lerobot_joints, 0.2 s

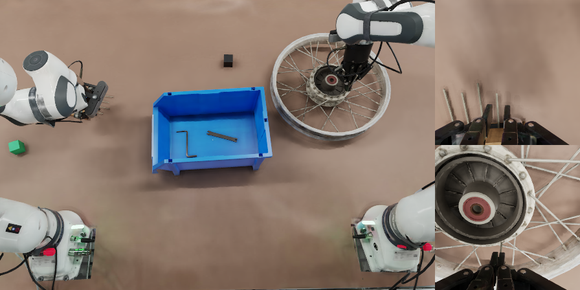R joints 5 15 5 -119 -1 110 2, 454 -441 127, -41 -7 -91, 18 -98 0, 2. L joints -15 10 2 -152 -20 168 118, 429 463 27, 6 -2 -100, -94 35 -6, 16. Camera -81 4 1065, 33 1 -94, -1 -100 -1
{"right_j1.pos": 4.8, "right_j2.pos": 15.1, "right_j3.pos": 5.3, "right_j4.pos": -118.9, "right_j5.pos": -1.2, "right_j6.pos": 110.2, "right_j7.pos": 2.0, "right_grip.pos": 2, "left_j1.pos": -14.6, "left_j2.pos": 10.4, "left_j3.pos": 2.4, "left_j4.pos": -151.9, "left_j5.pos": -19.5, "left_j6.pos": 168.4, "left_j7.pos": 118.0, "left_grip.pos": 19}

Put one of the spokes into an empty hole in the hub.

{"right_j1.pos": 4.7, "right_j2.pos": 15.3, "right_j3.pos": 5.3, "right_j4.pos": -120.3, "right_j5.pos": -1.2, "right_j6.pos": 112.1, "right_j7.pos": 2.0, "right_grip.pos": 0, "left_j1.pos": -13.9, "left_j2.pos": 12.5, "left_j3.pos": 1.3, "left_j4.pos": -151.1, "left_j5.pos": -21.2, "left_j6.pos": 169.8, "left_j7.pos": 119.4, "left_grip.pos": 18}
